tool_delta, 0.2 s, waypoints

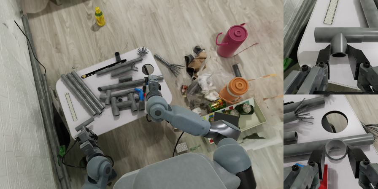R 43 1075 398, -6 74 67, 100 0 10, 34. L -300 1104 137, -43 67 61, 82 0 58, 25. Camera 1393, 0 96 29, 100 0 0

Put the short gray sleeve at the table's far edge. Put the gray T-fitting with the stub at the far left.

R527459507507500492466 L529498522500500500475
